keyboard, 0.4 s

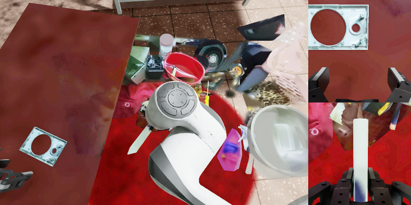R 0 560 113, -12 99 9, 82 15 -55, 17. L -392 454 -50, 0 100 -1, 92 -1 -39, 74. Camera 873, 0 95 32, 100 0 0

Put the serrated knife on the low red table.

R> a102 r22 s35 i2 q10 x16
